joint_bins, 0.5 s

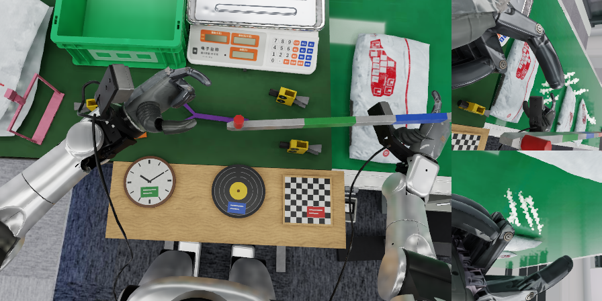R joints -35 -10 -9 -25 69 -35 -5, 523 -446 74, 63 -4 -78, 54 -70 47, 104, tips 84 84 130, 71 184 127, 26 100 80, 22 99 84, 8 124 87. L joints -38 18 -50 -79 40 -14 -17, 403 41 343, -22 -95 20, -97 22 -1, 60, tips 45 -118 130, 25 -155 151, -11 -109 87, -17 -112 85, -26 -133 88. Camera 209 -22 908, 20 2 -98, 9 -100 0

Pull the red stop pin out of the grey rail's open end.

128 128 128 128 128 128 128 255 128 128 128 128 128 128 128 128 128 128 128 128 128 128 128 126 132 126 129 130 116 127 145 128 128 128 128 128 128 128 128 128 128 128 128 128 128 128
